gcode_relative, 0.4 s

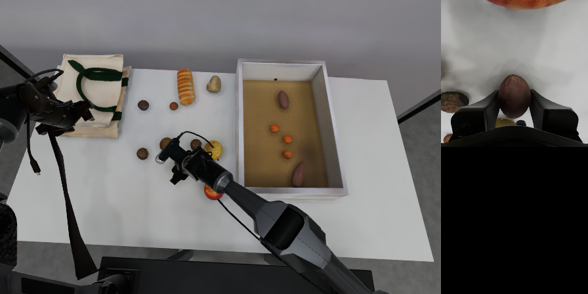R 362 191 17, 23 35 -91, -83 55 0, 38. L 424 469 188, 28 11 -95, -58 81 -8, 56. Camera 160 47 758, 35 2 -94, 6 -100 0

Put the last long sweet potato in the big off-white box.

T1 G91 G1 X-1.5 Y0.7 Z0.0 A-0.3 B0.2 C0.0 S32.6
T2 G91 G1 X0.0 Y0.0 Z0.0 A0.0 B0.0 C0.0 S56.9
